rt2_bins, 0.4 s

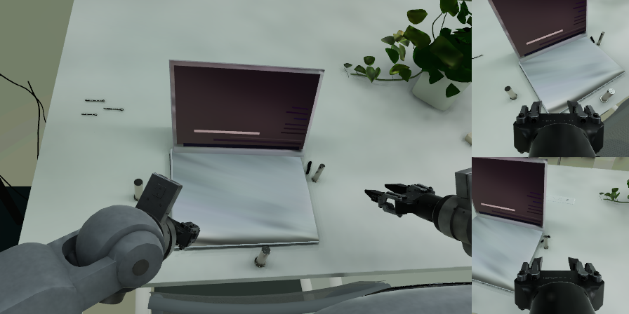R 424 -266 158, 71 20 -68, 26 -97 -1, 51. L 359 157 161, 54 -29 -79, -50 -86 -3, 52. Camera -3 197 847, 58 -18 -79, -10 -98 15

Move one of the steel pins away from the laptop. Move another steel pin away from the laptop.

0 152 144 112 125 136 127 129 120 83 116 137 142 112 127
